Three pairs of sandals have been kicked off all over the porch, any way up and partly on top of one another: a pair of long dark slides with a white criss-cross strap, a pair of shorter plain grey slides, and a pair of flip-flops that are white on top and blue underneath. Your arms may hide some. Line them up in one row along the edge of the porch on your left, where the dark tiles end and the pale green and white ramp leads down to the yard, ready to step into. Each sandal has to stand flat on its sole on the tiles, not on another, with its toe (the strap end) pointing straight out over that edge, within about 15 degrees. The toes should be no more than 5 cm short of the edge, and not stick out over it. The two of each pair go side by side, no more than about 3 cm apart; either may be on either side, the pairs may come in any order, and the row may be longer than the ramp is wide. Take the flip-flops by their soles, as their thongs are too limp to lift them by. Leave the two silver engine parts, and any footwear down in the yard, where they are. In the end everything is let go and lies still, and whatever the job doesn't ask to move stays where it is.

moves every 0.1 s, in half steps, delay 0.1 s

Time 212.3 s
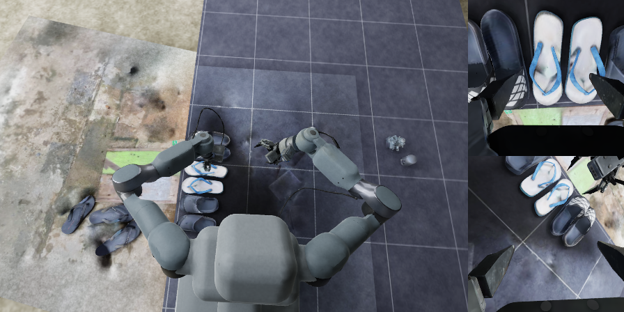C572 R534801347441581505439452563100e634727274 L470838347503600496488496401089e403732295

hold
hold
hold
hold
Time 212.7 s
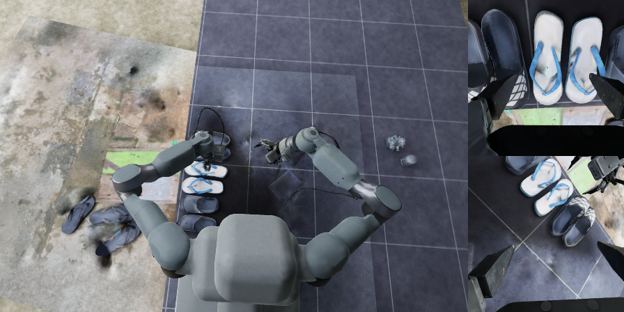C572 R534801347441581505439452563100e634727274 L470838347503600496488496401089e403732295

hold
hold
hold
hold
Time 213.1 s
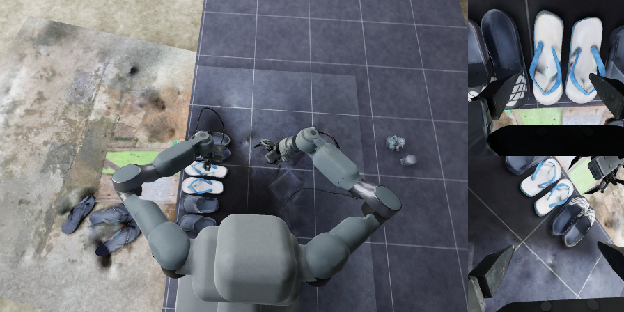C572 R534801347441581505439452563100e634727274 L470838347503600496488496401089e403732295

done
